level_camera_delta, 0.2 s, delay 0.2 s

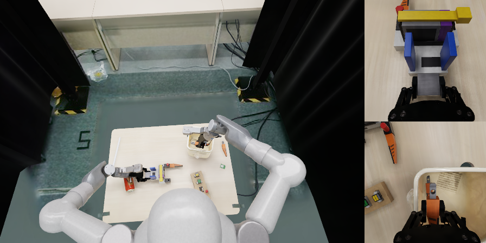R 75 1121 437, -33 94 5, 15 0 99, 21. L -237 1273 289, 77 64 6, 8 -1 -100, 36. Camera 1299, -1 89 46, 100 2 0

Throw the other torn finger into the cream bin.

R499499500500500500515 L500500500500500500464
